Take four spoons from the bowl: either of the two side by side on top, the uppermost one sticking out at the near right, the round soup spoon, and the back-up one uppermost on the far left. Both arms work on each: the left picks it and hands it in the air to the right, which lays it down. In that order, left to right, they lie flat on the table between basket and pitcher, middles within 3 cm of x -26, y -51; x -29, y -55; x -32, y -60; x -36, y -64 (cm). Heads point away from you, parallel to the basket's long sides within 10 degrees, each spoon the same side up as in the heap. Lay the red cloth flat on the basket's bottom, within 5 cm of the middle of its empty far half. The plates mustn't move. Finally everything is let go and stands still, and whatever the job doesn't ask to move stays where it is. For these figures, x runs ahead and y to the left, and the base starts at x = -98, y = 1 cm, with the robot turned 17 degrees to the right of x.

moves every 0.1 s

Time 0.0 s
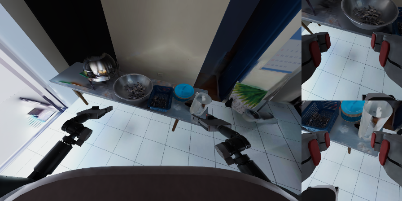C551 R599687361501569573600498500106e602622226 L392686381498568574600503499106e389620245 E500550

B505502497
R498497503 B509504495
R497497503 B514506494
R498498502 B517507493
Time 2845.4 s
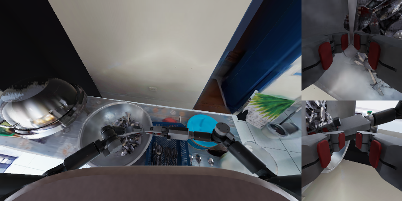C550 R492666321404519520479403491031e609622249 L476717339533588535407537496021e409622254 E500550

hold
hold
R500500500500500500506
hold
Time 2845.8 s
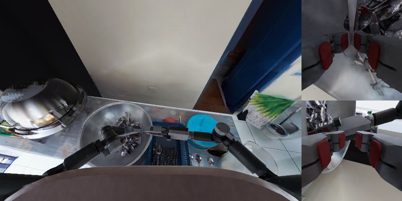C550 R492666321404519520479403491028e609622249 L476717339533588535407537496021e409622254 E500550

hold
R500500500500500500506
hold
hold
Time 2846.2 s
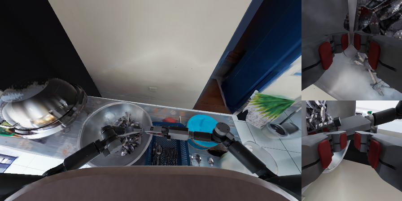C550 R492666321404519520479403491028e609622249 L476717339533588535407537496021e409622254 E500550

R500500500500501500505
hold
hold
hold
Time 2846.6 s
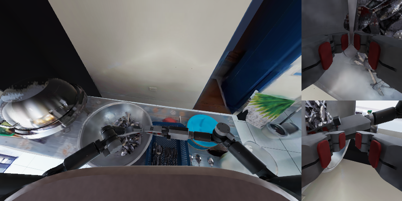C550 R492666322404519520479403491032e609622249 L476717339533588535407537496021e409622254 E500550

hold
hold
hold
R500501500500500500506
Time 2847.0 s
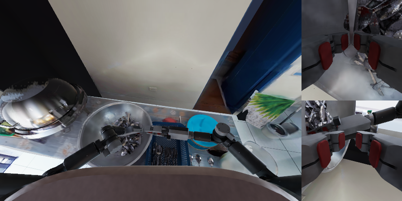C550 R492666322404519520479403491033e609622249 L476717339533588535407537496021e409622254 E500550

R500500500
R500500500
R500500499500500500506
R500500500
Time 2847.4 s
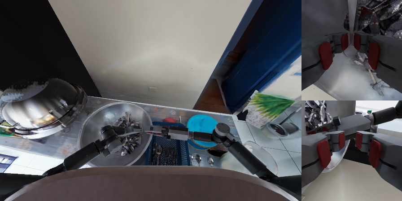C550 R492665322404519520479403491032e609622249 L476717339533588535407537496021e409622254 E500550

hold
R501500500500500500506
hold
hold
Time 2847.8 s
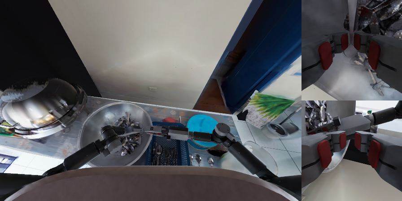C550 R492666321404519520479403491028e609622249 L476717339533588535407537496021e409622254 E500550

hold
hold
hold
hold
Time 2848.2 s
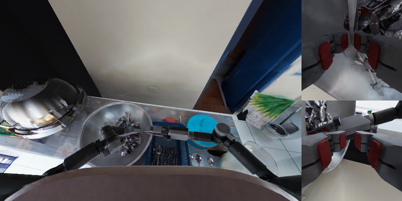C550 R492666321404519520479403491030e609622249 L476717339533588535407537496021e409622254 E500550

R500500500500500500505
hold
hold
R500500500500500500506 L500501500500500500496
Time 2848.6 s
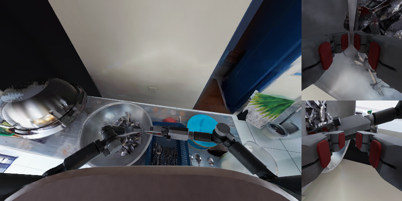C550 R492666321404519520479403491032e609622249 L476717339533588535407536496019e409622254 E500550

hold
hold
R500500500500500500505
L500501500500500500496
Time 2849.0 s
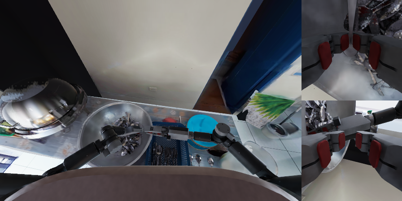C550 R492666321404519520479403491028e609622249 L476717339533588535407536496013e409622254 E500550

L501502501
hold
hold
hold
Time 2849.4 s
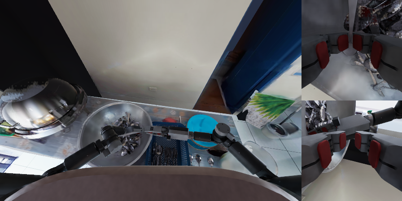C550 R492666321404519520479403491027e609622249 L476717339533588535407537496009e409622254 E500550

hold
R500500500500500500506
hold
hold
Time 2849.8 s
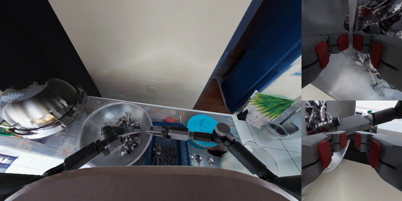C550 R492666321404519520479403491029e609622249 L476717339533588535407537496009e409622254 E500550

hold
hold
hold
hold
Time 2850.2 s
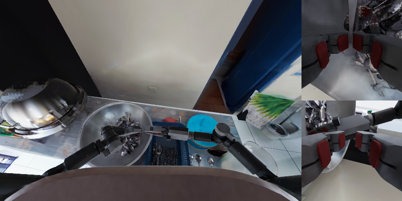C550 R492666321404519520479403491032e609622249 L476717339533588535407537496009e409622254 E500550

hold
hold
hold
R500501500500500500505
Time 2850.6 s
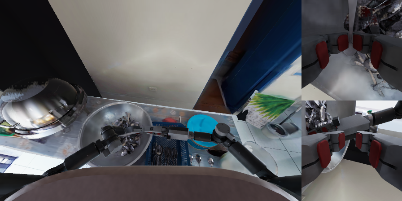C550 R492666321404519520479403491030e609622249 L476717339533588535407537496009e409622254 E500550

hold
hold
R500500500500500500505
hold
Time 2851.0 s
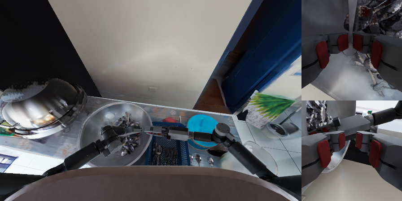C550 R492666321404519520479403491028e609622249 L476717339533588535407537496009e409622254 E500550

hold
hold
hold
hold
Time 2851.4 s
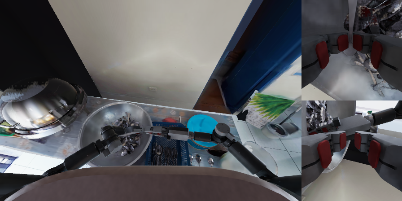C550 R492666321404519520479403491028e609622249 L476717339533588535407537496009e409622254 E500550

hold
hold
hold
hold
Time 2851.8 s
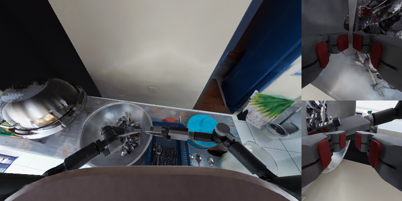C550 R492666321404519520479403491028e609622249 L476717339533588535407537496009e409622254 E500550

R500500500500500500505
hold
hold
R500500500500500500507
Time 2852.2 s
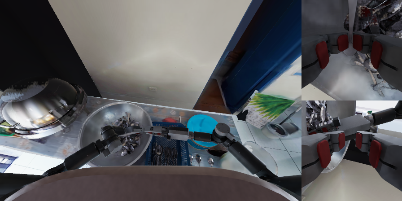C550 R492666321404519520479403491033e609622249 L476717339533588535407537496009e409622254 E500550

hold
hold
R500500500500500500506
hold
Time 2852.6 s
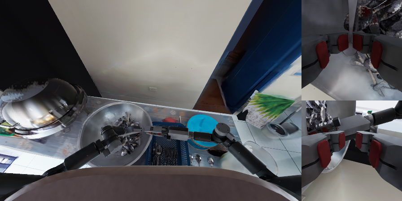C550 R492666321404519520479403491032e609622249 L476717339533588535407537496009e409622254 E500550

hold
R500500500500500500505
hold
hold
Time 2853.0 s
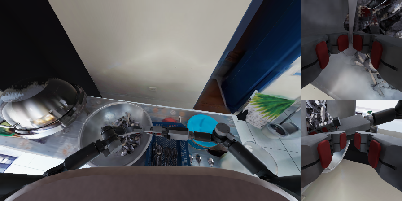C550 R492666321404519520479403491029e609622249 L476717339533588535407537496009e409622254 E500550

hold
hold
hold
hold
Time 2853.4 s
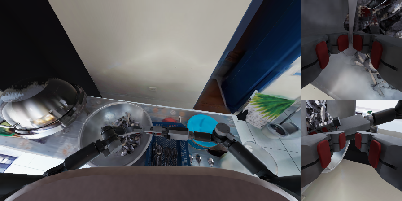C550 R492666321404519520479403491031e609622249 L476717339533588535407537496009e409622254 E500550

hold
hold
hold
hold
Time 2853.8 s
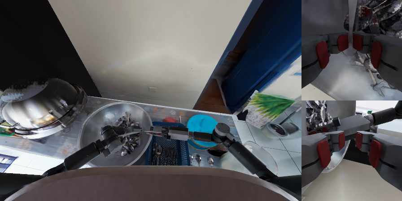C550 R492666321404519520479403491033e609622249 L476717339533588535407537496009e409622254 E500550

hold
hold
R500500500500500500506
L500499500
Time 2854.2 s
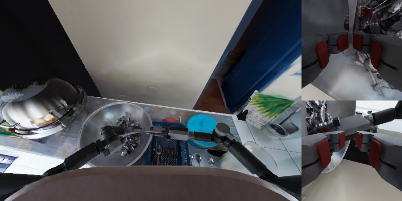C550 R492666321404519520479403491032e609622249 L476717339533588535407537496009e409622254 E500550

L500498499
R500500500500500500505 L500498498
L499498497
L499497496
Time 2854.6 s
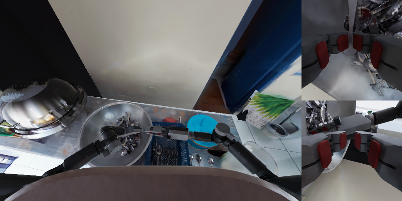C550 R492666321404519520479403491027e609622249 L476716338533588534407537495009e408622253 E500550

L499496497
L499496498
L498495498
L498493498
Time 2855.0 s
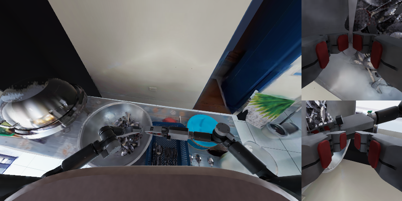C550 R492666321404519520479403491029e609622249 L476714337533588534407537495009e408623252 E500550

R501500500500500500507 L498492499
L497491500
L497489501
R500500501500500500505 L497488501
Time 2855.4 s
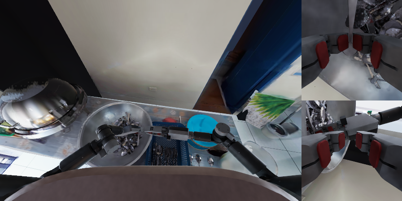C550 R492666321404519520479403491033e609622249 L474710337533588534407536495009e407623252 E500550

L499493501
hold
hold
hold
